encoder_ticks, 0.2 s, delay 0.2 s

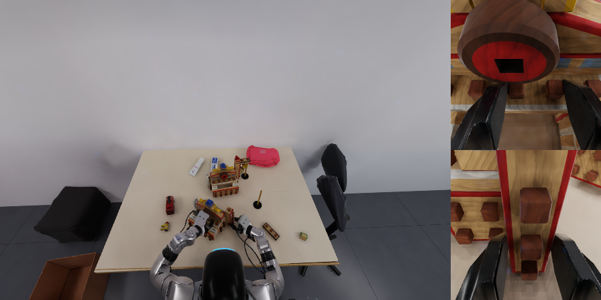R joints -28 -29 13 7 19 14 46, 333 -38 41, 49 83 -26, 86 -51 1, 32. L joints -35 44 -13 -30 -70 61 25, 323 79 94, 74 -43 -51, -50 -86 -1, 45. Camera -61 -8 1004, 70 1 -72, 2 -100 1
1724,1721,2194,2123,2268,2204,2566,32,1645,2543,1899,1709,1255,2743,2332,45

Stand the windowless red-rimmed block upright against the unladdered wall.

1723,1720,2196,2125,2268,2198,2567,46,1645,2543,1899,1709,1255,2743,2323,0
